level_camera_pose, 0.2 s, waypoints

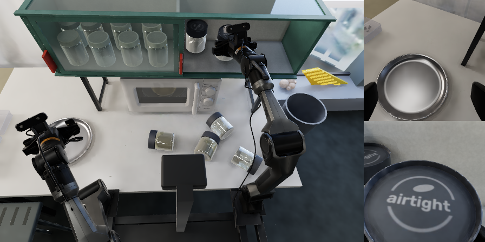R 190 528 705, -18 34 92, 98 -2 20, 84. L -415 628 358, -46 55 70, 83 -2 55, 98. Camera 918, 2 84 54, 100 -2 0
R548632426482534592598498520084 L396657340454555570583498555098

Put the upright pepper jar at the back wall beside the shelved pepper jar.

R548635433483542589598500519044 L396657340454555570583498555099
